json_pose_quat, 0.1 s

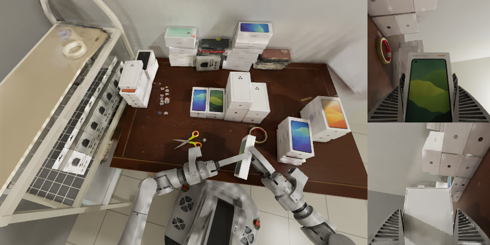R 369 29 134, 48 87 10, 17 2 -99, 98. L 337 48 129, 64 -76 9, -17 -2 99, 98. Base. Camera 127 163 756, 37 24 -90, 42 -90 -7
{"right": {"position": [0.369, 0.029, 0.134], "rotation": [0.703, -0.662, 0.120, -0.232], "gripper": 0.098}, "left": {"position": [0.337, 0.048, 0.129], "rotation": [0.675, 0.646, 0.188, 0.302], "gripper": 0.098}, "base": [0.000, 0.000, 0.000]}

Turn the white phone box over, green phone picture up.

{"right": {"gripper": 0.064}, "left": {"rotation": [0.675, 0.647, 0.188, 0.302], "gripper": 0.058}}
